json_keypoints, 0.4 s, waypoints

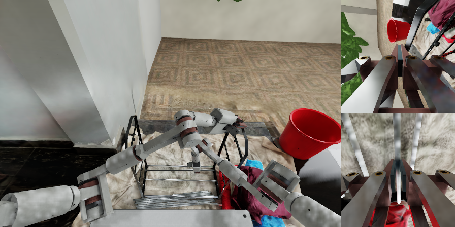R 593 -164 47, 16 -16 -98, 99 0 16, 8. L 532 -279 560, 35 -79 -51, -19 47 -86, 0. Base. Camera 113 1 1045, 71 0 -71, 0 -100 0
{"right": {"points": [574.4, -145.7, 164.4, 579.6, -164.4, 45.1, 607.3, -164.5, 49.7]}, "left": {"points": [490.9, -184.1, 620.7, 530.4, -274.2, 551.2, 534.3, -283.6, 568.5]}, "base": [0.0, 0.0, 0.000]}

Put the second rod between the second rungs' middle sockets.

{"right": {"points": [571.4, -144.1, 172.1, 583.1, -166.2, 54.3, 602.8, -166.1, 57.9]}, "left": {"points": [491.4, -185.0, 619.1, 530.2, -273.1, 546.9, 534.2, -283.0, 563.8]}, "base": [-0.2, -0.2, 0.000]}
